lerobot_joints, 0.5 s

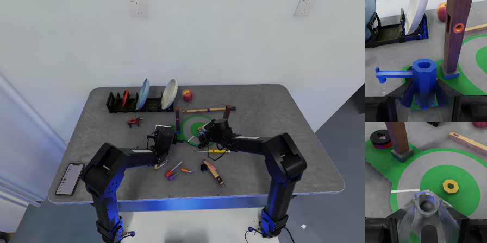R joints 22 109 58 10 -14 -12, 436 -78 45, 58 50 -65, 65 -76 0, 31. L joints -32 106 51 25 -26 -6, 441 103 76, 88 -6 -47, -13 -99 -11, 28. Camera -106 49 832, 63 -3 -78, -4 -100 1
{"right_j1.pos": 22.4, "right_j2.pos": 108.8, "right_j3.pos": 58.4, "right_j4.pos": 9.8, "right_j5.pos": -13.7, "right_j6.pos": -12.4, "right_grip.pos": 34, "left_j1.pos": -32.5, "left_j2.pos": 105.9, "left_j3.pos": 50.8, "left_j4.pos": 24.5, "left_j5.pos": -25.9, "left_j6.pos": -6.3, "left_grip.pos": 31}

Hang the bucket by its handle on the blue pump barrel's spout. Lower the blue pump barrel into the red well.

{"right_j1.pos": 22.4, "right_j2.pos": 108.8, "right_j3.pos": 58.4, "right_j4.pos": 9.8, "right_j5.pos": -13.7, "right_j6.pos": -12.4, "right_grip.pos": 0, "left_j1.pos": -29.8, "left_j2.pos": 115.3, "left_j3.pos": 52.0, "left_j4.pos": 49.1, "left_j5.pos": -29.6, "left_j6.pos": -4.7, "left_grip.pos": 0}
